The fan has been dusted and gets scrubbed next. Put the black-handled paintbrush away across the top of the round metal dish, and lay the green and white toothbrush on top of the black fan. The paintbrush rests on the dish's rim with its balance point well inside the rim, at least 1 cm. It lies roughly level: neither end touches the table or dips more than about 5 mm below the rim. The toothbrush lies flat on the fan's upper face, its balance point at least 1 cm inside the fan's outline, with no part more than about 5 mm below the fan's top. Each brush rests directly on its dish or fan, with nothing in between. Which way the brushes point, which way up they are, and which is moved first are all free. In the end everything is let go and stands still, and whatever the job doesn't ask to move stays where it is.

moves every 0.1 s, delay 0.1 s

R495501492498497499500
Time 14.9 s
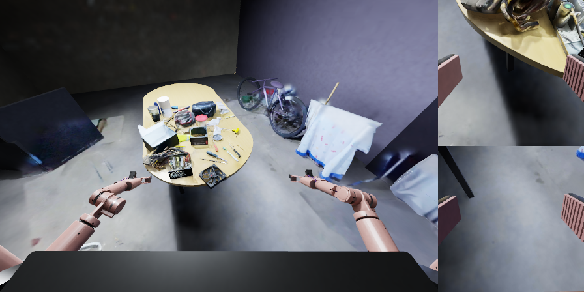C542 R614680385499568574600502500082e618623257 L389680381499568574600498502081e385623254 E500543

R491501483496495499500
R483502470494491498500
R476503459491487497500
R474503454490486496500
R473503454490485496500
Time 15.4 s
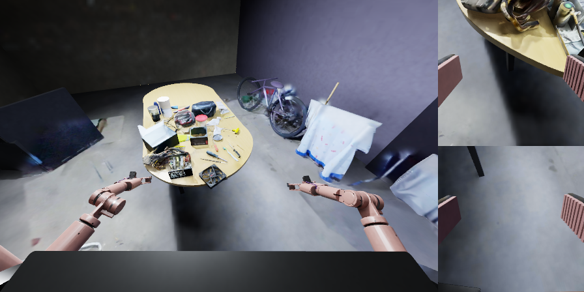C542 R605681370490576564599499517082e622623252 L389680381499568574600498502081e385623254 E500543

R471502453490485496500
R472502452490485496500
R472503452490485496500
R472503452490485496500
R473503454490486496500
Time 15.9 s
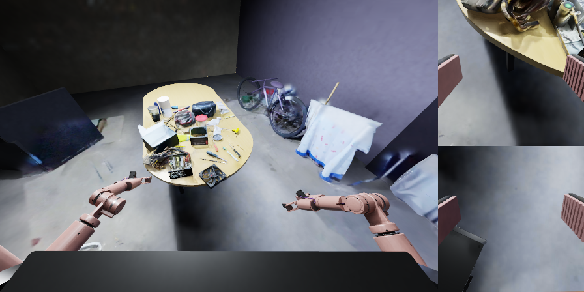C542 R589682343480588544589497546082e628621247 L389680381499568574600498502081e385623254 E500543

R475502457490486496500
R481501468493490498500
R488501480496494498500
R495501490497497499500
hold
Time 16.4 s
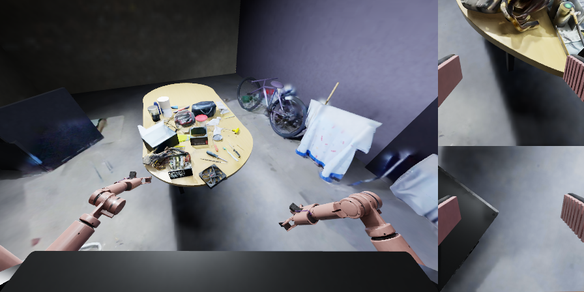C542 R579684325479594527578499563082e629620248 L389680381499568574600498502081e385623254 E500543

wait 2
B505500504
B510500510
B515500514
B518500517
B519500518
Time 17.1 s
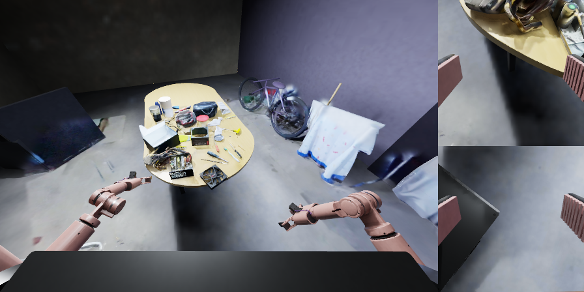C542 R578683325478594527578500563082e628620248 L389680381499568574600498502081e385623254 E500543

B519500519
B519500519
B519500519
B519500519
B519500519
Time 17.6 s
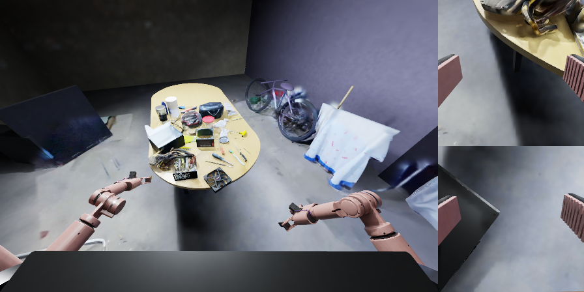C542 R578683325478594527578500563082e628620248 L389680381499568574600498502081e385623254 E500543

B519501519
B519501519
B519501519
B519501519
B519501519
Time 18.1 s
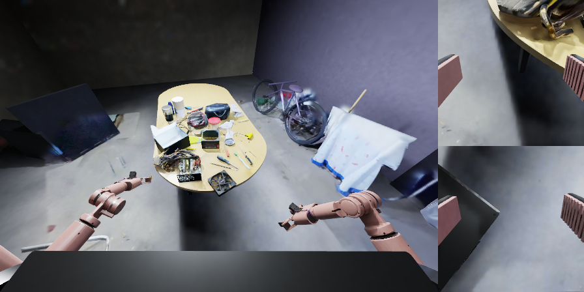C542 R578683325478594527578500563082e628620248 L389680381499568574600498502081e385623254 E500543

B519501518
B519500518
B519500518
B519500519
B519501519
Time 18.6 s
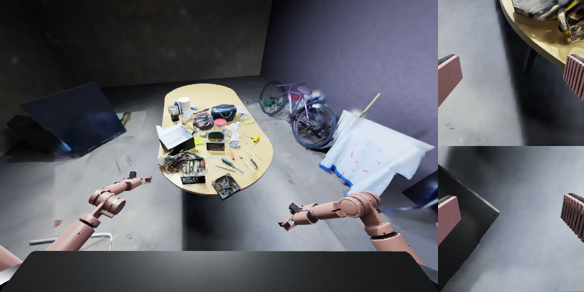C542 R578683325478594527578500563082e628620248 L389680381499568574600498502081e385623254 E500543

B519501519
B518501519
B518501519
B519501519
B519501519
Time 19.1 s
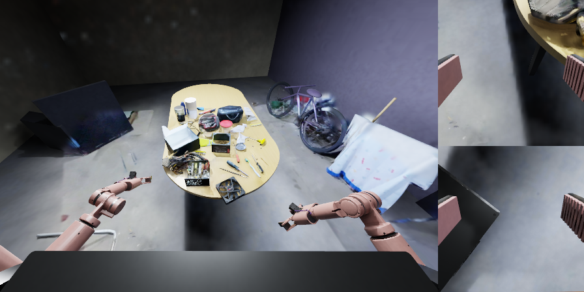C542 R578683325478594527578500563082e628620248 L389680381499568574600498502081e385623254 E500543

B519500519
B519500519
B519500519
B519501519
B519501519
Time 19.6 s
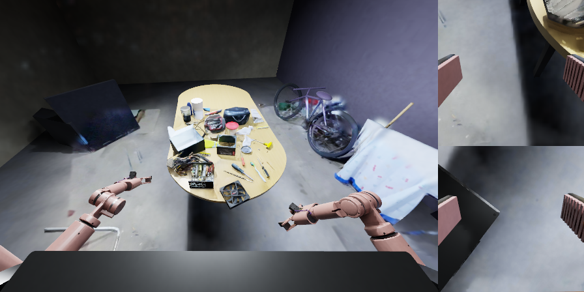C542 R578683325478594527578500563082e628620248 L389680381499568574600498502081e385623254 E500543

B519501519
B519501519
B519501519
B519500519
B519500519
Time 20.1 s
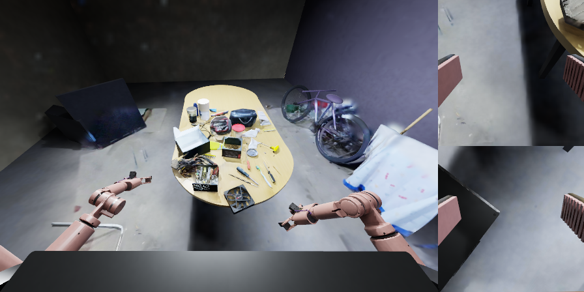C542 R578683325478594527578500563082e628620248 L389680381499568574600498502081e385623254 E500543

B519500519
B519501519
B519501519
B519501519
B519501519
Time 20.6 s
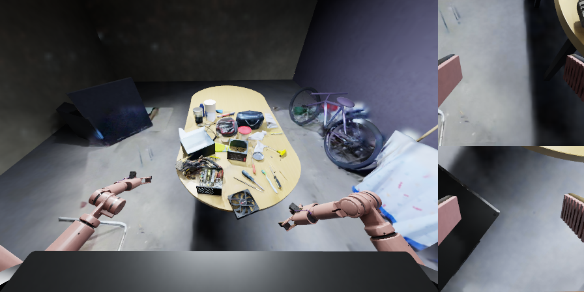C542 R578683325478594527578500563082e628620248 L389680381499568574600498502081e385623254 E500543

B519500518
B519500519
B519500519
B519500519
B519501519
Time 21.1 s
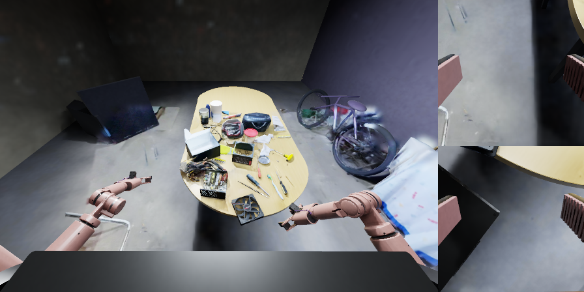C542 R578683325478594527578500563082e628620248 L389680381499568574600498502081e385623254 E500543

B519501519
B519501519
B519501519
B519500519
B519500518
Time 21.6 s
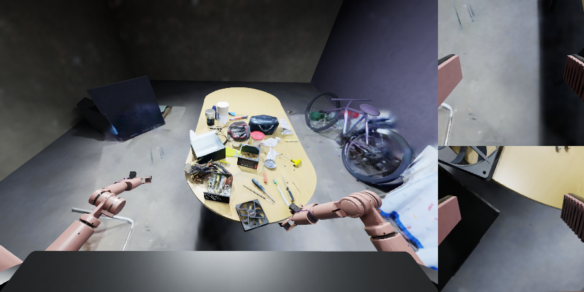C542 R578683325478594527578500563082e628620248 L389680381499568574600498502081e385623254 E500543

B519500518
B519500519
B519501519
B519501519
B519501519
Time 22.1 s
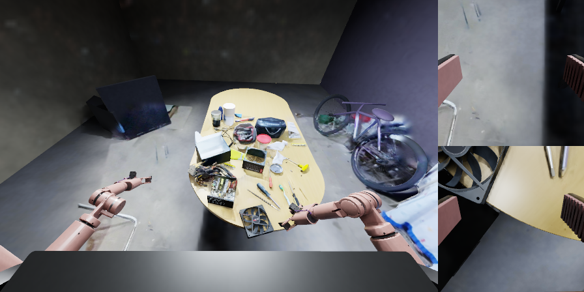C542 R578683325478594527578500563082e628620248 L389680381499568574600498502081e385623254 E500543

B519500519
B519500519
B519500519
B519500519
B519501519
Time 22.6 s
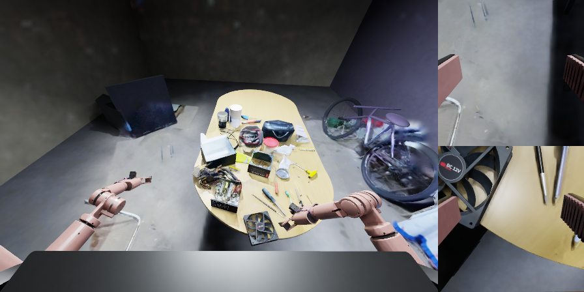C542 R578683325478594527578500563082e628620248 L389680381499568574600498502081e385623254 E500543

B520501519
B520501519
B520500519
B519500519
B519500518
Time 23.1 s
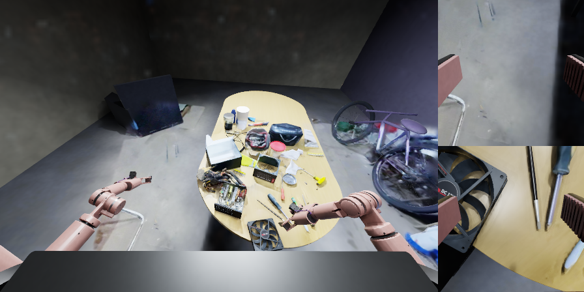C542 R578683325478594527578500563082e628620248 L389680381499568574600498502081e385623254 E500543

B519500518
B519500519
B519500519
B519500519
B519501519
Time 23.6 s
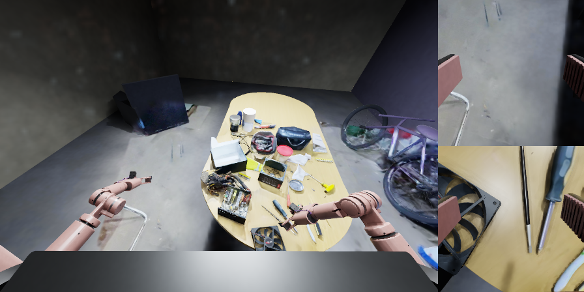C542 R578683325478594527578500563082e628620248 L389680381499568574600498502081e385623254 E500543

B519501519
B519501519
B519500519
B514500514
B510500508
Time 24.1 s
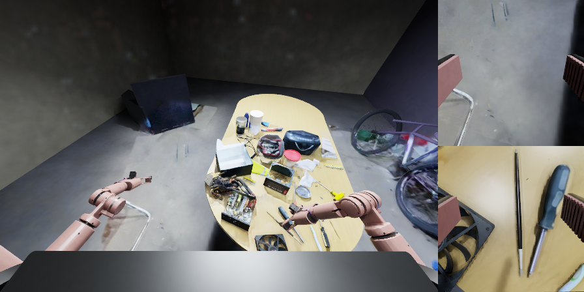C542 R578683325478594527578500563082e628620248 L389680381499568574600498502081e385623254 E500543

B505500504
hold
hold
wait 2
R501504499499500498494
R502507498497500497494
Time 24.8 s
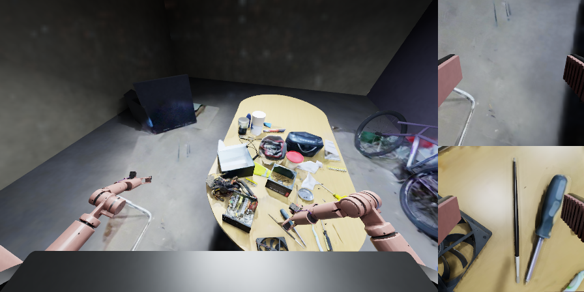C542 R579684325479594527578499563082e628621249 L389680381499568574600498502081e385623254 E500543

R503511498494499496481
R505516498492499494484
R505518498491500492475
R504518497491499492484
R504517498491499493477
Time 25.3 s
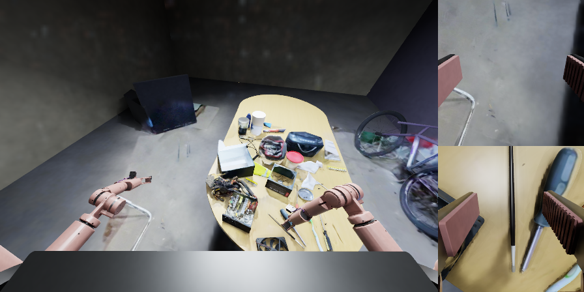C542 R582692323491599513577499564052e623622258 L389680381499568574600498502081e385623254 E500543

R505516499491500493486
R502512499494500495486
R501508500496499497493
R501504500
hold
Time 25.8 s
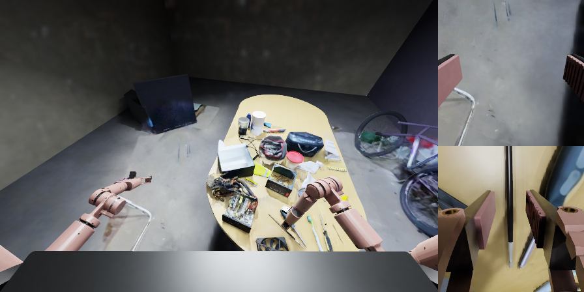C542 R584699322500600501576499564028e617622266 L389680381499568574600498502081e385623254 E500543

hold
hold
R499506499
R499513498
R499515498
R499514499
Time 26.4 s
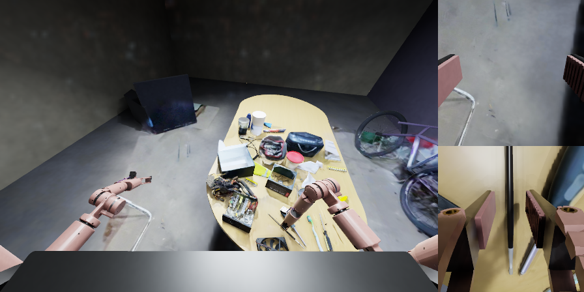C542 R583702322500600501576499565027e617622266 L389680381499568574600498502081e385623254 E500543

R500511499
R501509500
R500505500500501500473
R500501500500501500473
R500500500500500500485
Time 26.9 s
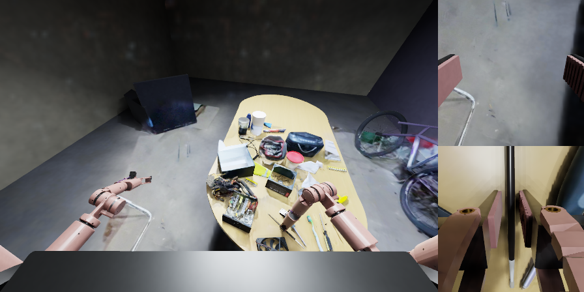C542 R583707322500600500577499564011e616622265 L389680381499568574600498502081e385623254 E500543

R500500499500500500493
R500500499500500500493
R500500500500500500493
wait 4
R500491500
R500482500
R500468501
R500457501
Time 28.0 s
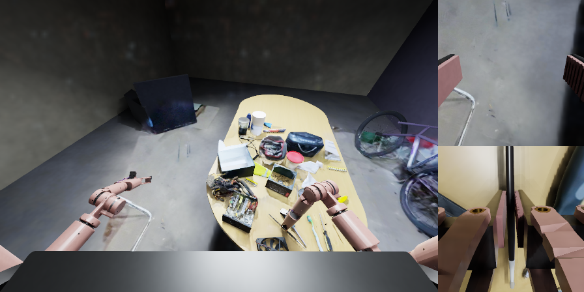C542 R583701321500600500577500564007e616622266 L389680381499568574600498502081e385623254 E500543

R505454507501502500493
R510453511501503500493
R525471527501508500493
R540490541501514500493
R545497544500516500493
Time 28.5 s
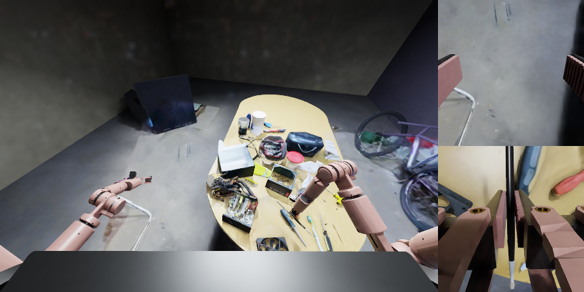C542 R591681329500600501583500556007e620619276 L389680381499568574600498502081e385623254 E500543

R546499544500516500493
R545499544500515500493
R545499544500515500493
R546498545500516500493
R545499544500516500493
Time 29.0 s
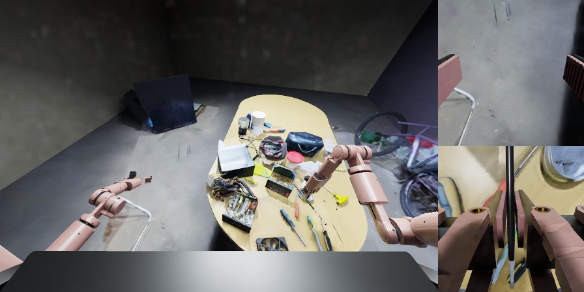C542 R616681353500600500596500529007e625612291 L389680381499568574600498502081e385623254 E500543

R535513534500512500493
R524525525500508500493
R511525512500504500493
R501520502
R500511500
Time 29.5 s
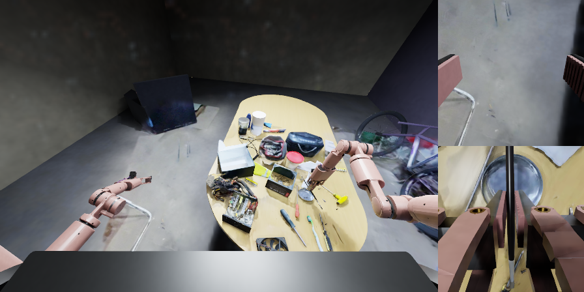C542 R631690368501600501599499513007e625604303 L389680381499568574600498502081e385623254 E500543

R500502499
hold
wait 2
R499508503
R499517506499500501493
R499519504
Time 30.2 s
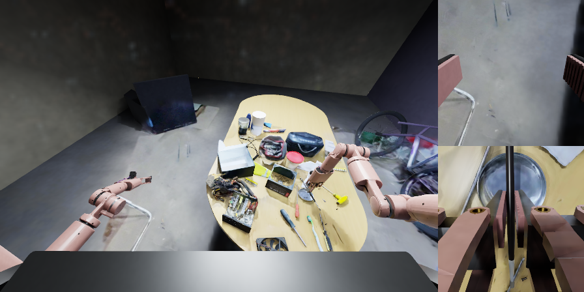C542 R631695369501600501599499513007e624604304 L389680381499568574600498502081e385623254 E500543

R499519503
R499516500
R499510499
R500504500500500500520
R500501500500500500520
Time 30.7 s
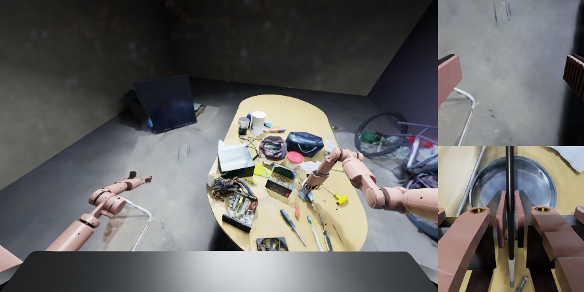C542 R631703369500600500599500513009e622601308 L389680381499568574600498502081e385623254 E500543

R500500500500500500516
hold
hold
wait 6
R500491500
R500482500
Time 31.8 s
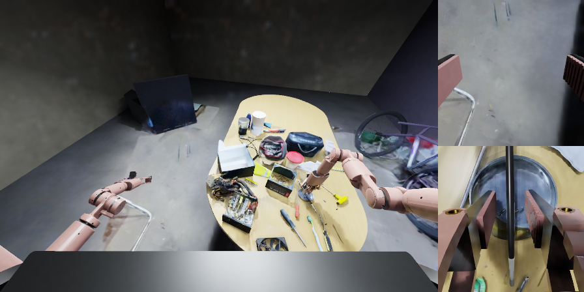C542 R630702369500600499599500513026e622602306 L389680381499568574600498502081e385623254 E500543

R498475488501502500500
R496469476
R495484456500504499500
R493498442500506499500
R491503436500506500500
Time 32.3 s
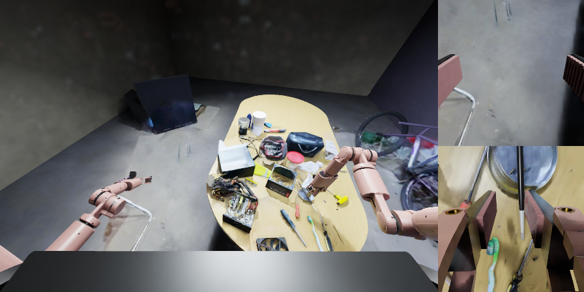C542 R628690356500600500600500507026e627611291 L389680381499568574600498502081e385623254 E500543

R491502436500506500500
R491502436500506500505
R490502436499506500505
R492509443499505499500
R493516454500505500500
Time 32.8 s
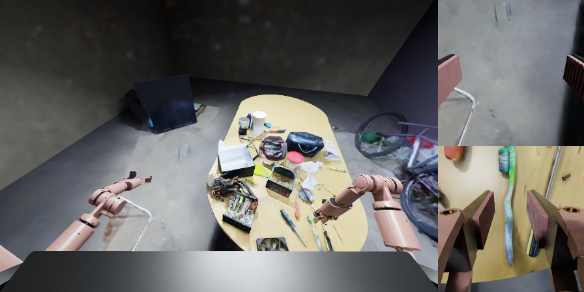C542 R623691322500600501600500495029e627621260 L389680381499568574600498502081e385623254 E500543

R495518473
R499520489
R500511496
R499502498
hold
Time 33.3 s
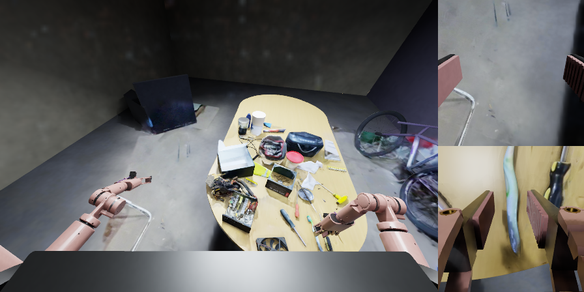C542 R621699312500600500600500491030e625622248 L389680381499568574600498502081e385623254 E500543

hold
R501507502500499499500
R502513503500498499500
R501513502
R500513501
R499511500
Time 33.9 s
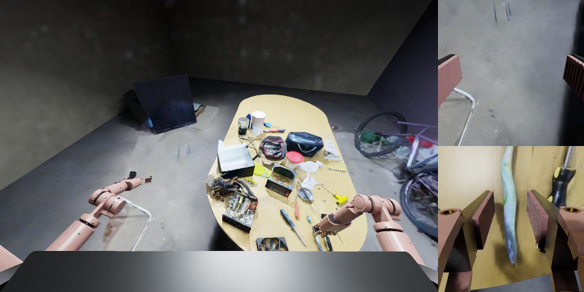C542 R622704313501600501600499493030e624622248 L389680381499568574600498502081e385623254 E500543

R499509499
R500505500500500500470
R500501500500500500470
R500500500500500500482
R500500500500500500487
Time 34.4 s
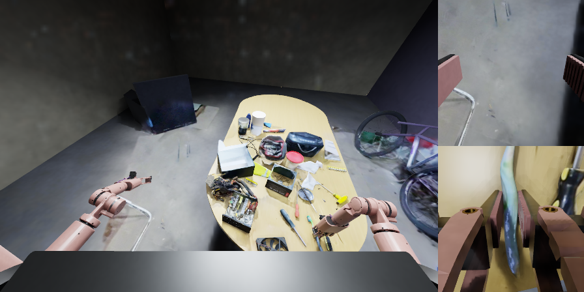C542 R622707313501600501600499493013e623622248 L389680381499568574600498502081e385623254 E500543

R500500500500500500487
R500500500500500500487
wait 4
R500492500
R500484500
R499472500
R498462500
R480468494500507500490
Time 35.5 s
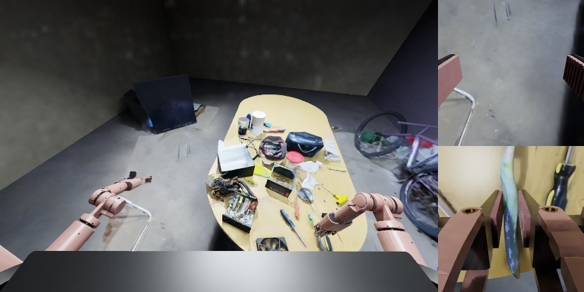C542 R620698312500600500600500493013e623622248 L389680381499568574600498502081e385623254 E500543

R463478488500513500490
R452489485501515500490
R447497482500516500490
R444500481500516501490
R443500481500517501490
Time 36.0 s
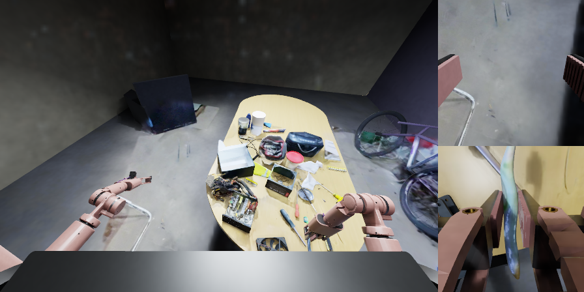C542 R599690305501600500594499467013e608623244 L389680381499568574600498502081e385623254 E500543

R444499480500517501490
R444499480500516501490
R450500482499514501490
R455500484500513501490
R468499488500510501490
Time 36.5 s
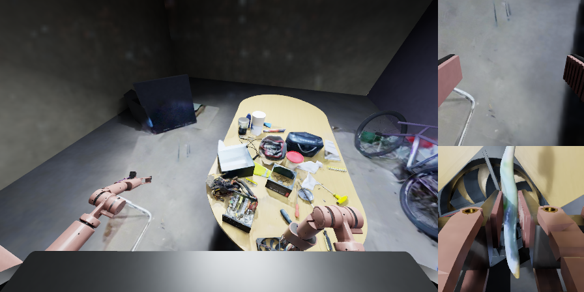C542 R571689295501600501580500440013e585618233 L389680381499568574600498502081e385623254 E500543

R477499491499506501490e497497497
R490500496e505502501
hold
hold
hold
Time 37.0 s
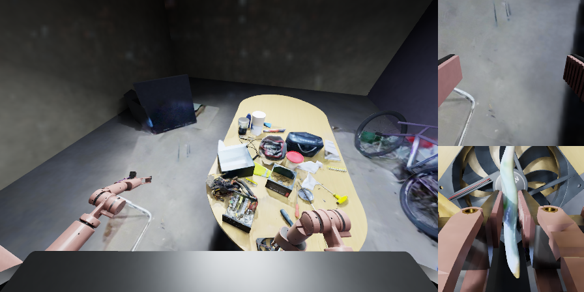C542 R563689292500600500574500433013e581615231 L389680381499568574600498502081e385623254 E500543

hold
R500509500
R499517500500499500490
R500519500
R501520500e512504501
R500515499e512504501
R501510500
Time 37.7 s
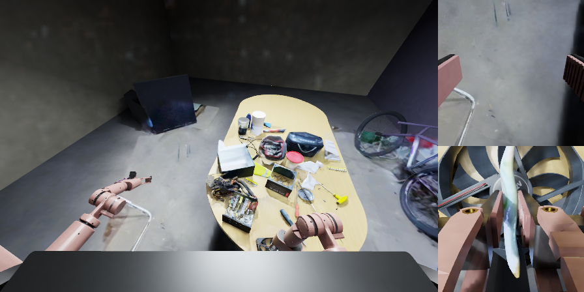C542 R563698292500600500575500434013e584616231 L389680381499568574600498502081e385623254 E500543

R501505500
hold
hold
hold
R499500500501500500520
R499500500501500500520
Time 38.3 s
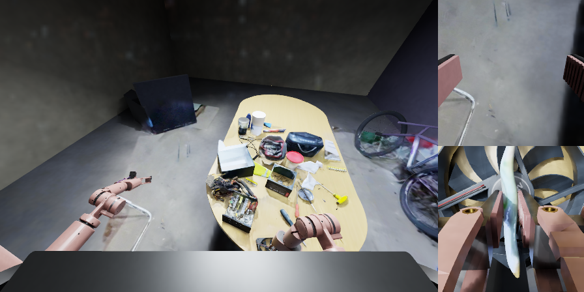C542 R563700292500600500575500434014e585617231 L389680381499568574600498502081e385623254 E500543

R500500499500500500516
hold
hold
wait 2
R500493500
R500486500
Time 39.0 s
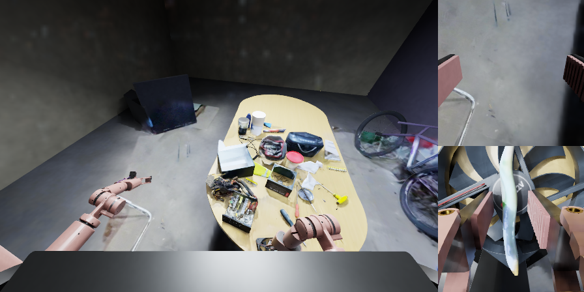C542 R563699292500600500575500434031e585616231 L389680381499568574600498502081e385623254 E500543

R500476501502500499510
R500468501503500497510
R500469501505500496523
R499472501507500495517e504498495
R499473499506499495526e505499497
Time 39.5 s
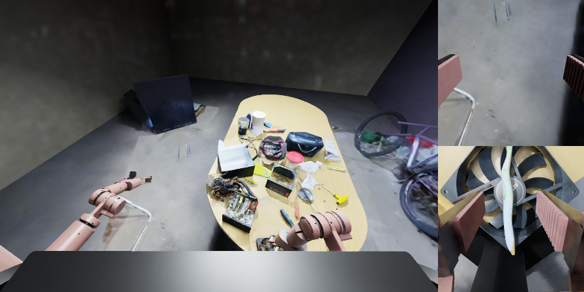C542 R563685292505600506575500434051e584615229 L389680381499568574600498502081e385623254 E500543

R499473502507499495517
R500479501505500496520
R498484500504499497511
R499491500502500498507e504502503
R499498500e504503505
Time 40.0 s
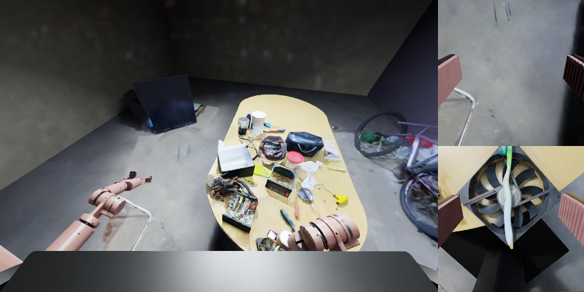C542 R564674292514598516575500434080e584614227 L389680381499568574600498502081e385623254 E500543

hold
hold
hold
hold
hold
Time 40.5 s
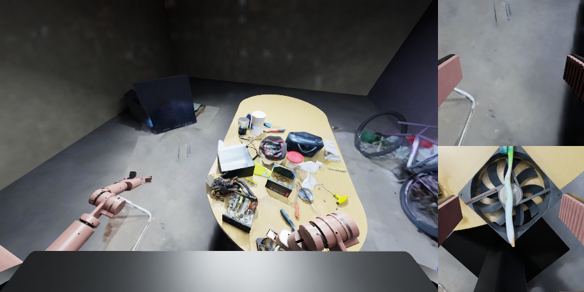C542 R563673292513598516575500434080e584615228 L389680381499568574600498502081e385623254 E500543

hold
hold
hold
hold
hold
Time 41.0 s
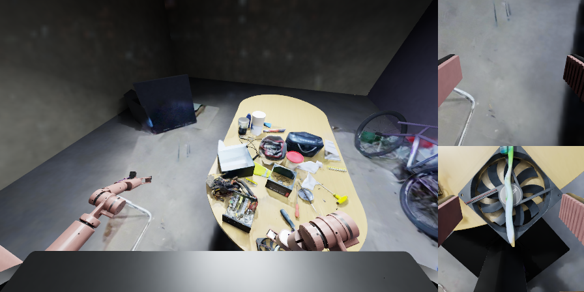C542 R563673292513598516575500434080e584615228 L389680381499568574600498502081e385623254 E500543

hold
hold
hold
